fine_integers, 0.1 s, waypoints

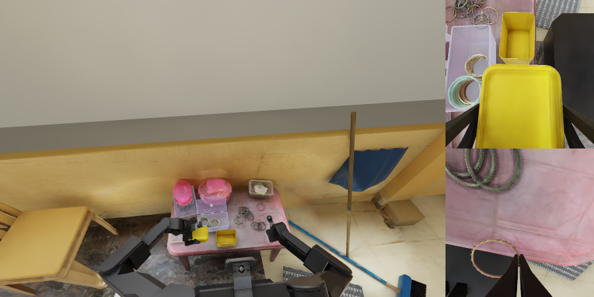R 360 -263 46, 6 2 -100, 19 -98 -1, 2. L 373 186 168, 1 -58 -81, -100 -2 1, 89. Camera -49 53 1280, 70 -4 -71, -7 -100 -2
35984,-26334,4600,-31088,-2982,-929,228,37308,18641,16773,18913,-18449,5984,8923

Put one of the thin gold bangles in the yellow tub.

36458,-26889,5196,-31158,-2805,-1207,0,37313,18637,16743,18846,-18393,6075,4775
